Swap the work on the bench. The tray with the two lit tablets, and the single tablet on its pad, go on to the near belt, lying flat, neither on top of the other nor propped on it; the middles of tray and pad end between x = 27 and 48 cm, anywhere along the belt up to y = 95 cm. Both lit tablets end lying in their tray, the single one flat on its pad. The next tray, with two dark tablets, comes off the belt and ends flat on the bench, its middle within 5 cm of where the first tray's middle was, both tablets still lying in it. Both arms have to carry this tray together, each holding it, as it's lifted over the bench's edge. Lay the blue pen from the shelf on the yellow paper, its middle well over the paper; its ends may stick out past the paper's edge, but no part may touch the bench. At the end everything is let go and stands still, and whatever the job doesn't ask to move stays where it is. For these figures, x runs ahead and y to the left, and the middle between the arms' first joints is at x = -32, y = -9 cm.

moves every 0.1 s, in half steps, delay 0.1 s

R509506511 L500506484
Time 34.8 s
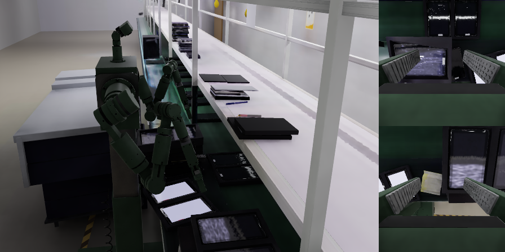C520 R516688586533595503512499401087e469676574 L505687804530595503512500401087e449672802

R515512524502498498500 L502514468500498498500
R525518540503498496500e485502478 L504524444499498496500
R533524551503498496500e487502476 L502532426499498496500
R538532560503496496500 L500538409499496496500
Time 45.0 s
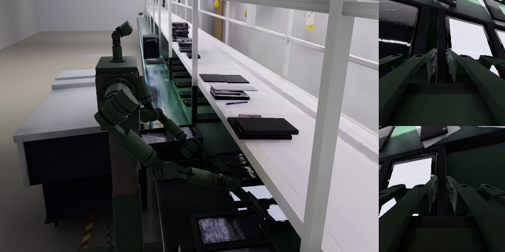C520 R604762630564573524513520403020e481669590 L576761728569572496515480403020e455668765

hold
hold
hold
R500504500 L500504500
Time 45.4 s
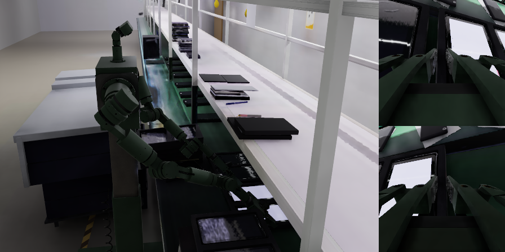C520 R604762630564573523513520403020e482669590 L576761728569572496515480403020e455667765

R500508500 L500508500
R500506500500500500519 L500506500500500502514
R500502500500500500519 L500502500500500502514
R500500500500500500518 L500500500500500500513
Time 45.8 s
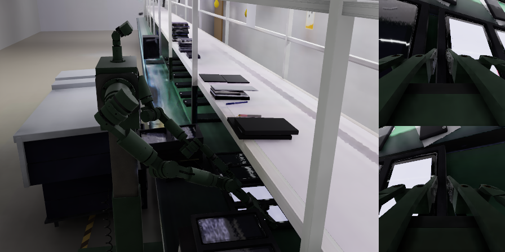C520 R605763630564573523513520403031e482668590 L577762728569573496515480403028e456667765

R498500502500500500506 L500500500502502500505
R498492502 L498484500
R498486500 L500466502
R500476502 L496464518
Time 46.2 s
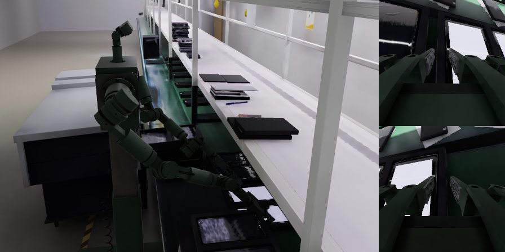C520 R604762630564573523513520403036e481669589 L577759728569573496514481403032e454668766

R497470504 L496460532
R494472513 L491478551501500504505
R489476521498500500500 L491492565503500506505e489518549
R486484526496500499506 L492492588503500505507e489518563
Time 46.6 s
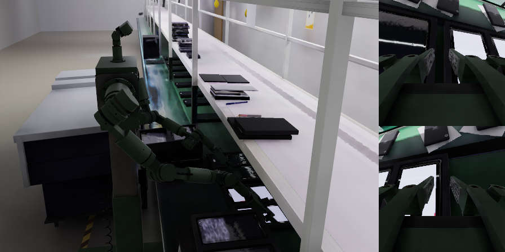C520 R603755632564573523513519403036e479671588 L576752739567575497516481403035e448673773

R484492532498500500506 L492492604503502505505
R478496539498500500507 L489494608503502506507
R478500543496500499500 L489492608505502507505
R475500547496500497505 L489492608503502505500
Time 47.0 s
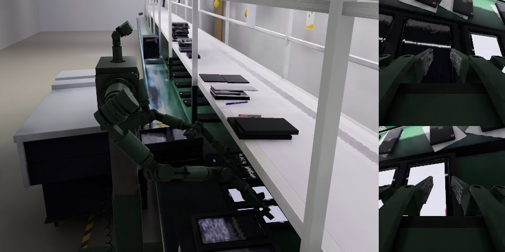C520 R600754639565573521513517402041e476672590 L574751759564577497515484402040e446676786

R473498551496500497500 L491492608503500505500
R473500553496500499506 L492498606503500505500
R475498553496500499505 L494496602502502502500
R473498553494500499506 L492498602
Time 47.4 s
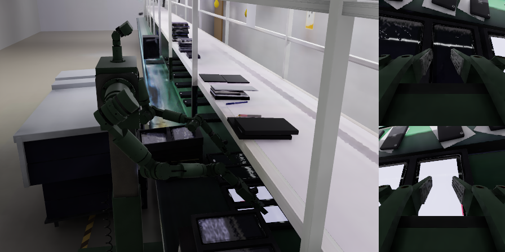C520 R594754650566573518513513402045e473673597 L572749783561579499516486402041e445675801

R472500555494500499505 L492498602504500503500
R473500553 L490502600
R473498551496500499500 L493502598
R473498551494500499500 L491504596
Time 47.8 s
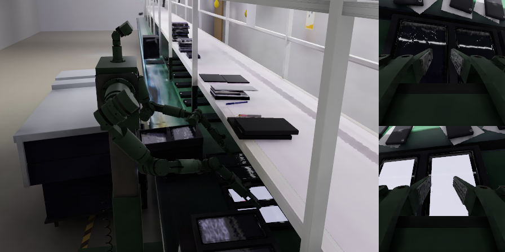C520 R589754661566573515513509401049e471672604 L570749804560580499516487402041e443672814

R474496555496500497500 L491504594
R477498549496500497500 L491504594
R478498543 L493504596
R483498536496500499500 L492504588e504478531
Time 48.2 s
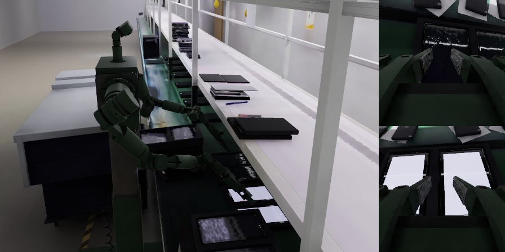C520 R583753672567573513513505401049e470670613 L568751828560580499516488402041e441667825

R486498528 L493502578e505482523
R491496523 L497502554
R494498515 L497500536
R497498508 L498500516
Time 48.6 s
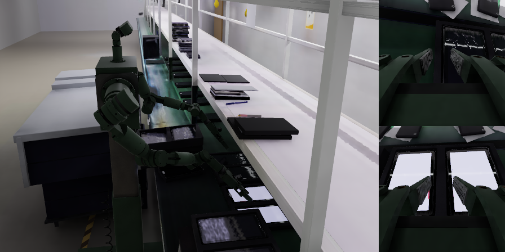C520 R580753677567573512513504401049e470668617 L567751840560580500516488402041e442663830

hold
hold
hold
R498514502 L500514498
R498526502498498500500 L500528498
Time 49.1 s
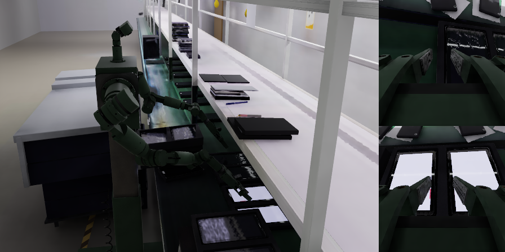C520 R580754677567573512513504401049e470667618 L567752841560580500516488402041e442663830

R500534500 L501536496
R500538500 L501540496
R498528500 L500532498
R500518500 L500522498
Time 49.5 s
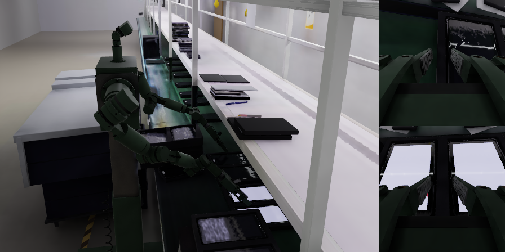C520 R580761678567573512514503401049e471665621 L567760840560580500516488402041e445663828

R500510500500500498488 L500510498500502502486
R500502500500500498488 L500502498500502502487
R500502500500500500491 L500498500500500500491
R496498497
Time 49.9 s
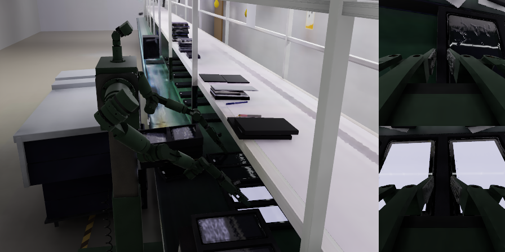C520 R580763678568573512514503401036e471664622 L567761840560580499515488402025e446663827

R496496497
hold
hold
hold
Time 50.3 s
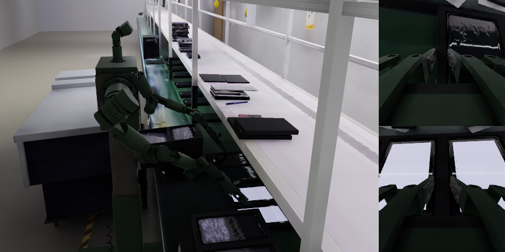C520 R580762677568573512514503401036e471665621 L567761840560580499515488402026e446663827

R500500500500500500465 L500500500500500500474
R500500500500500500465 L500500500500500500474
R498500500500500500472 L500500500500500500480
R500500500500500500474 L500500500500500500480
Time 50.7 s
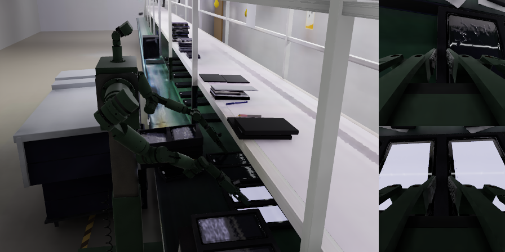C520 R579761677568573511514502401027e470666620 L567761840560580499515488402021e446663827

R500500500500500500474 L500500500500500500480
R502492512502498498492
hold
hold
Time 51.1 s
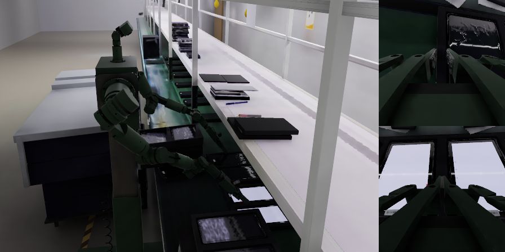C520 R579761676568572511514503401000e470666620 L567761840560580499515488402021e446663827

hold
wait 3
R503502505
R507504509
R500500500
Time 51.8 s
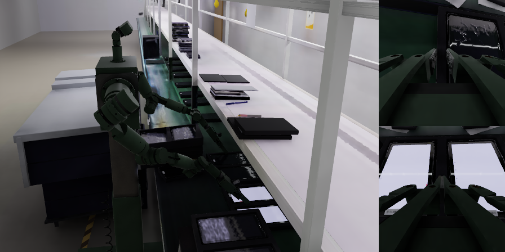C520 R579760676568572511514501401000e470667619 L567761840560580499515488402021e446663827

R500500500500500500500
R500496498
hold
hold
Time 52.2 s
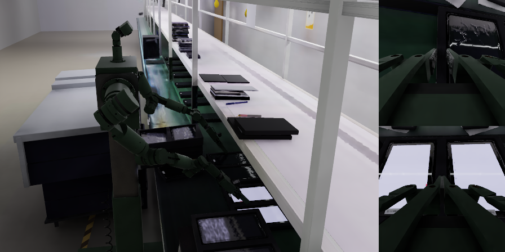C520 R579760676568572511514501401000e470667619 L567761840560580499515488402021e446663827

hold
R505502507
R510504514504502501500
R507500509
hold
